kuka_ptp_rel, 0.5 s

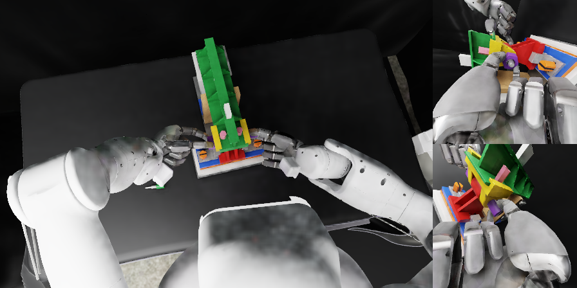R joints 41 -53 25 104 16 -29 -20, 423 -75 164, 44 90 -2, 5 0 100, 21, tips -42 -81 194, -40 -112 195, -23 -78 94, -2 -80 88, 17 -86 79. L joints 112 -13 -81 90 34 9 29, 413 41 163, -27 -94 -21, 51 5 -86, 29, tips -52 77 190, -52 119 192, -27 82 91, -7 83 86, 12 89 76. Camera 188 52 1101, 23 -3 -97, -13 -99 0

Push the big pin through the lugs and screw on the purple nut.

R: GRIP(12.6)
L: PTP_REL {A1 -1.73, A2 -5.66, A3 4.74, A4 4.84, A5 -11.92, A6 -22.99, A7 9.54}
L: GRIP(21.5)
